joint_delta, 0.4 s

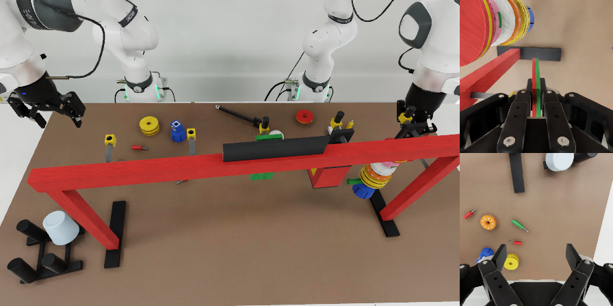R joints -5 2 1 -92 -1 91 -3, 557 -442 326, -2 -1 -100, 1 -100 1, 85. L joints 28 -5 -27 -108 1 112 -92, 579 455 287, 16 7 -98, -98 -8 -16, 11. Camera 1047 -42 876, -58 3 -81, 3 100 2

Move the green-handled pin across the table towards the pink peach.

R498407492261565693318455 L499513498514509499494489
